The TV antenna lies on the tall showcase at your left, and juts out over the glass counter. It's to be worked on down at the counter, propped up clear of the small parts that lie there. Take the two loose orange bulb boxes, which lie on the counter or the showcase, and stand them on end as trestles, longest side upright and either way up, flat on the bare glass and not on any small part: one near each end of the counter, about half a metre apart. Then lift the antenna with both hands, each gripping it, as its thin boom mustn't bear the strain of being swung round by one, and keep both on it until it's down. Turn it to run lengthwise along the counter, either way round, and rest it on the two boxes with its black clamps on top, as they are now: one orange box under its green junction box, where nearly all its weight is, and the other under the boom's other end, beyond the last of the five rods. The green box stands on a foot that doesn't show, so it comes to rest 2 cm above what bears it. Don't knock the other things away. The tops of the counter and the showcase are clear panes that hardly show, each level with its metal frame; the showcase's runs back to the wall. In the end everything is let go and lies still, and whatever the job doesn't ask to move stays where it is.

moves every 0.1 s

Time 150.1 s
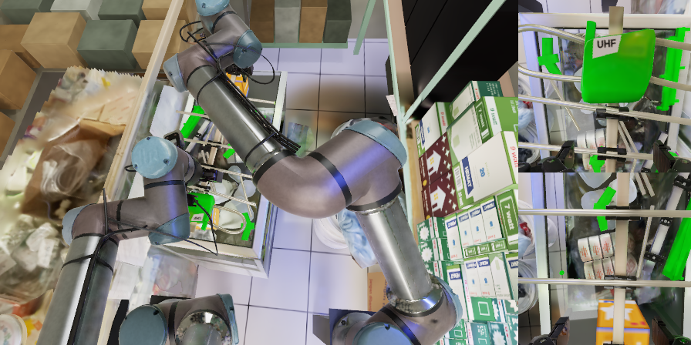C566 R463697417501599511401499517083 L445694332503596528402498518082

R507482494 L499482497500500500505
R504489497 L499489499
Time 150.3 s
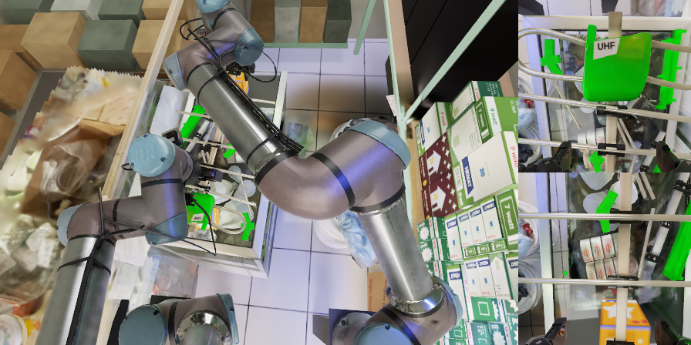C566 R465694416501599511401499517088 L445690331503596528402498518087

R502493499 L500494500
R501495499 L500496500
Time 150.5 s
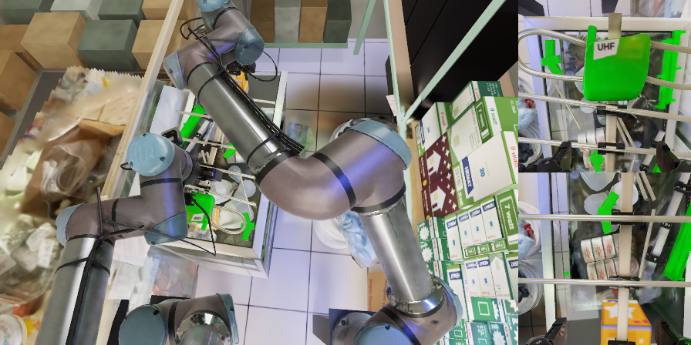C566 R465693416501599511401499517088 L445690331503596527402498518087

R500496500 L500497501
R500497500
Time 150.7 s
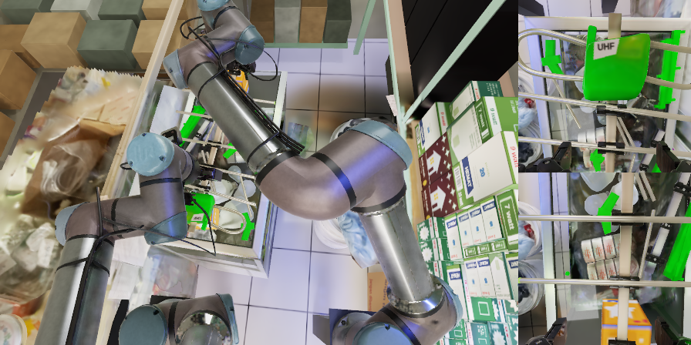C566 R465693416501599511401499517088 L445689331503596528402498518087

hold
hold
